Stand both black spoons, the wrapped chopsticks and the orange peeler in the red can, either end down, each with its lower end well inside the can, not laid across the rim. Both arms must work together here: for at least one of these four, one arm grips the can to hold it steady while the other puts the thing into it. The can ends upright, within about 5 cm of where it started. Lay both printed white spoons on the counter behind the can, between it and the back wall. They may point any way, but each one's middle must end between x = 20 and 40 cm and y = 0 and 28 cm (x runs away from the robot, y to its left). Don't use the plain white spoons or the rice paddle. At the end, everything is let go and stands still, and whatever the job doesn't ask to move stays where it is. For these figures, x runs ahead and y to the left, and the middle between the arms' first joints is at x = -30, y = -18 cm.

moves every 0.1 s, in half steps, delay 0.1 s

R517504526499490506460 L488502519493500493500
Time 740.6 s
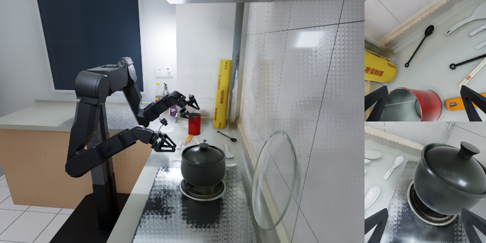C520 R493614479591540488500471404099e382631467 L523611594578562492460540418099e431627636

R531512547497482512460 L476502537484502486500
R540502552499482508460 L463514552487498489500
R539508550497482510472 L463510554489496487500
R538516558497480514488 L466502546484500484500
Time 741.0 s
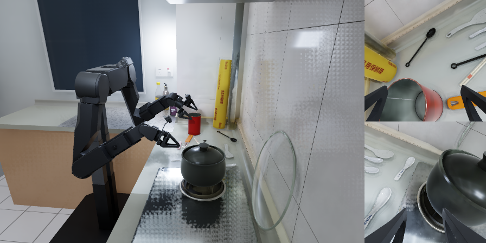C520 R497615488589545496512469406043e390632466 L520612599583553485462535414100e420627640

R545514562497478512500 L461508554484498486500
R532510541499486508500 L472510543493498491500
R528514541499488510500 L475512535491498491500
R534516557499482514500 L476510537484500484500
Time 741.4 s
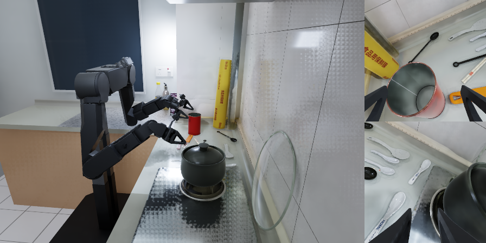C520 R504616497585552506526468409035e402632466 L514613607588542479465529411100e405625644

R545510570499478514500 L465530548485500489500
R533506543499486508500 L474532537492498499500
R529512545499486510500 L487538533492498497500
R530516557497482514500 L489536527485500488500
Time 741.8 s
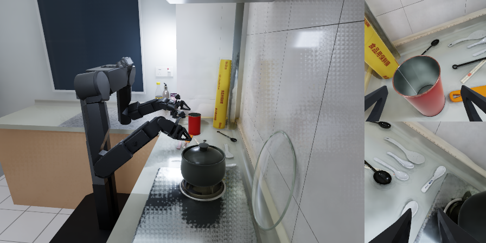C520 R510617508580558515540468414035e414631467 L510614611592529473466523409100e394623645

R544510572497478514500 L478560536481498494500
R531504545499486510500 L483554528486498501500
R527512544499488510500 L488556519486498499500
R528516557497482514500 L489552513479500490500
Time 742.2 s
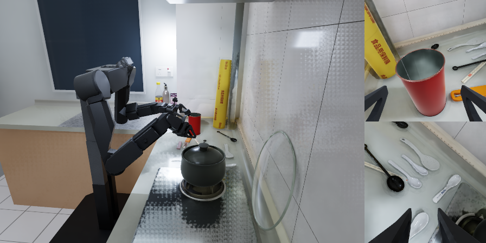C520 R515618518573565522552469420035e426629470 L508619615593517468465517408100e388622645

R538512575496478517500e580474518 L484576518478500496500
R531502543499488508500e557478504 L488562517486498503500
R524510540497486510500 L491554515488498501500
R524518554496482519500 L488548505481500492500
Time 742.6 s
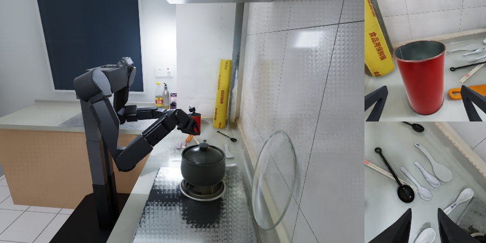C520 R520618529565571529564471428035e438625472 L507626616593506464464508407100e385622643

R533518569494480519500 L487568509482500498500
R538504573495478515500 L491554507488498503500
R531516569494478519500e576452518 L492536505497498506500
R528520559494480519500e572450513 L494518497
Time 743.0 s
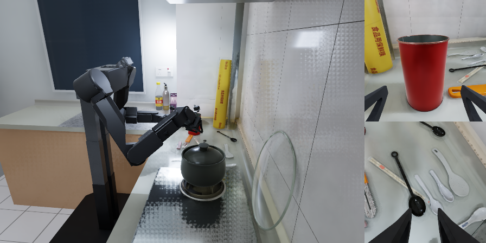C520 R525620542551578536577477441035e449619477 L506632618593498464464502407100e385623642

R530520555488480517500 L494516499
R527522564490478521500 L494516499
R521520564494482519500 L494516499
R520524556492484519500e563436526 L494514499
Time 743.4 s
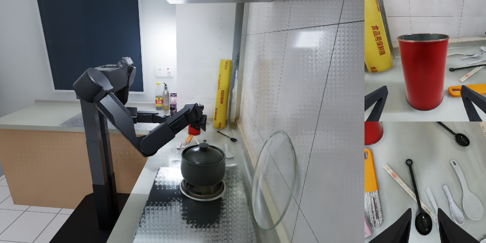C520 R530622554536585538588483455035e463609482 L506632618593499464464501407100e385623641

R516534559489478525500e569422527 L496510498
R522530536484484516500 L498506498
R516540537492490517500
R506556538492486517500e536450539
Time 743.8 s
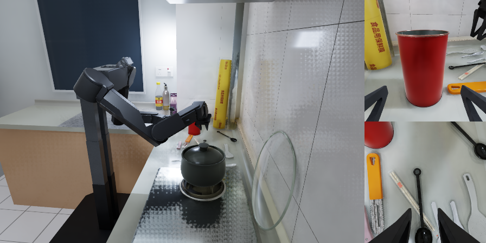C520 R533626564521591536595491469035e474597488 L505634617593500464464500407100e384623641

R504562536490488519500e537446542
R511538513487494511500
R509528507497502506500
R501534506
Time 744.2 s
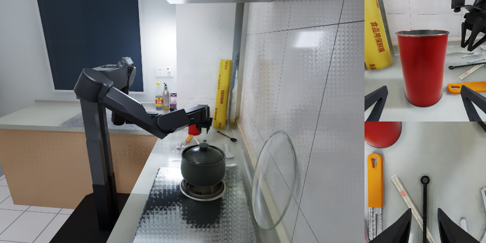C520 R534634571510594533597498477035e479590495 L505634617593500464464500407100e384623641

R498536502e507488505
R498530504e509484507
R502526496
R509516493
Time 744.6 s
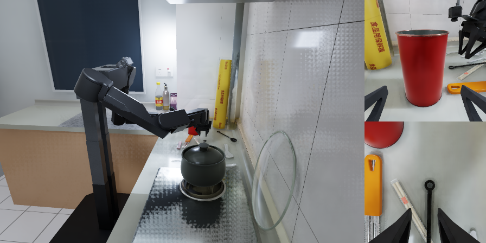C520 R533640572508594534597500478035e480589496 L505634617593500464464500407100e384623641

R506518495
R502518500
R500516502
R498510504
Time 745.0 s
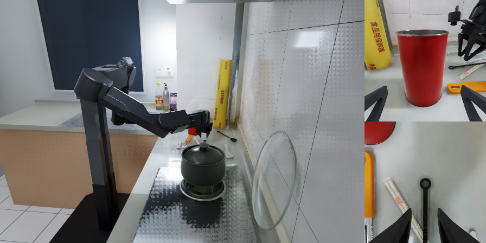C520 R534642571509594533597499476035e480588497 L505634617593500464464500407100e384623641

R498508504e505492508
R498506504e505492506
hold
R506498499
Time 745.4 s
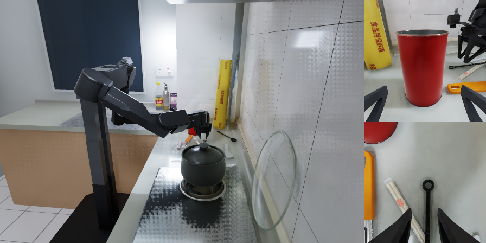C520 R533643572508594533597499477035e480588497 L505634617593500464464500407100e384623641

R504500498
hold
hold
hold
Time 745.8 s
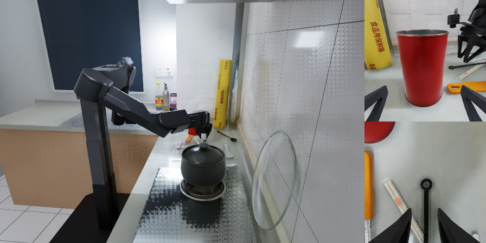C520 R534643571509594533597499477035e481587498 L505634617593500464464500407100e385624641

R503522508 L527500491
R507538511500502500500 L549500485
R502540504494502503500 L555488484
R500530500 L555476488499498494500
R502524498 L545486491
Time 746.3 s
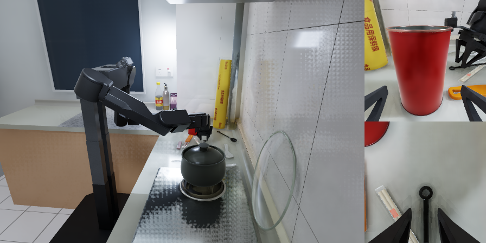C520 R535649574508594534597500475035e481587501 L511636615593501464464500407100e390626640

R502518498 L541488488
R500514498 L535486490
R500508498 L532484495
R498508498 L530486495
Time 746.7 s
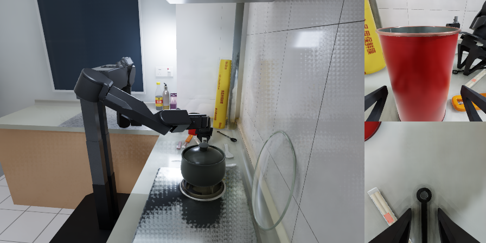C520 R535651574508594533597500475035e481586503 L516636613593502464464500407100e395627638

R498506496 L528486495
R498508496 L528484495
R496508498e504490500 L528484495
R496508498e506490499 L528484495
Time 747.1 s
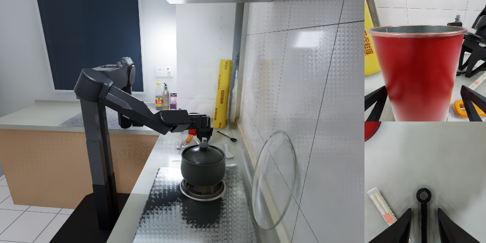C520 R535651574508594534597500475035e481586503 L519636612593502464464500407100e397628638

R497508492 L522484498
R499506492 L516484500
R502502496 L514484501
R502502496 L514484501
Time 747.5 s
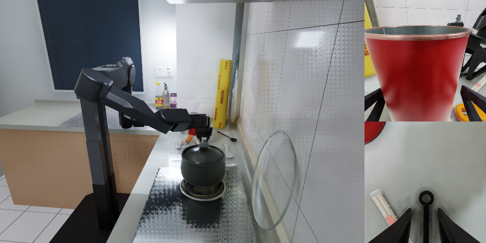C520 R535651575509594533597499477035e482585504 L520636611593502464464500407100e399628637

L514482501
L514484501
L510486501
L506492499
L502496500
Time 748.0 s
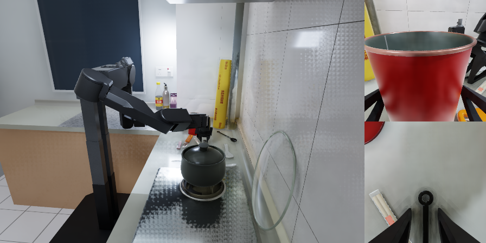C520 R535651575509594533597499476035e482585504 L522635611593500464464500407100e400629637

R500502496 L502496500
R500502496
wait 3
R500502498
R500506498
R502504498500500500474 L500498500500502498479
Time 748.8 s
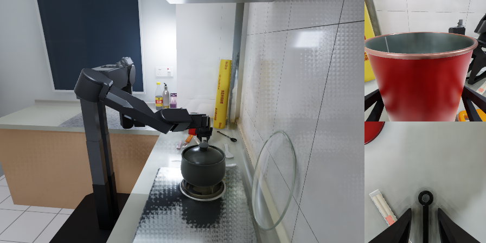C520 R535651575509594534597499476035e482584503 L522634611593500464464500407100e400629637

R502504498500500500474 L500498500500500498479
R504504496498502500487 L500502502500500502491
R503504494 L500502502500500500494
R502504496 L498502502500500500494
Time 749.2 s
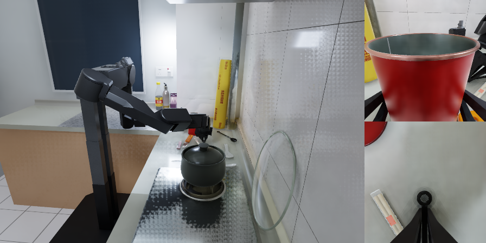C520 R535651575508594534597500477008e482584503 L522634611593500464464500407085e401629637

R502504496 L498504500500500502494
R504502498 L498502502500500500504
R504502498
R502504496
R502504496 L498502502500500502490
R504502498 L498502502500500502504
R504502496
R502504496
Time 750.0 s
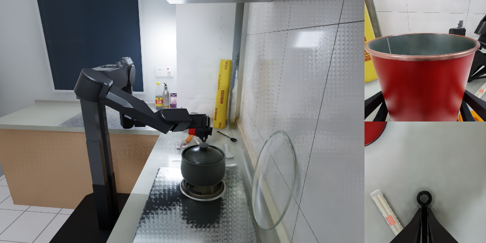C520 R535651575508594534597500477008e482584503 L522634611593500464464500407085e401629637

R502504496
R504502496
R504502498 L500500500500500500490
R504472496500502500492 L500500500500500500504
R502444496500502500492
R500430502504500498494
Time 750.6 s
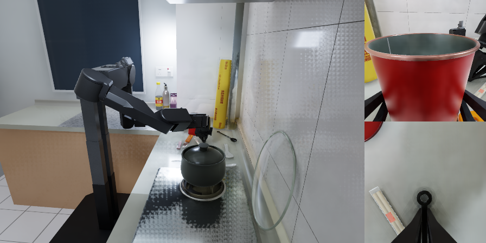C520 R535650573508595530597500475007e482584502 L522634611593500464464500407085e401629637

R499416530517498494494
R499404548529498491494
R500404542531500489494
R500410538531500489494 L500500500500500500490
